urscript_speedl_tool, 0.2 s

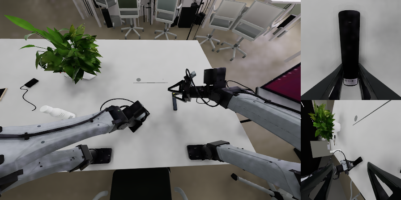R 130 395 240, -85 47 26, 49 87 2, 79. L -76 544 108, 16 98 13, 70 -2 -71, 35. Camera 564, 2 90 44, 100 -2 0

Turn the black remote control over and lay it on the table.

speedl(in_tool([0.000, 0.000, 0.000, 0.00, 0.00, 0.00]), a=5) # right
rq_move(52) # right
speedl(in_tool([0.043, 0.003, -0.084, -0.50, 0.32, -0.37]), a=5) # left
rq_move(255) # left
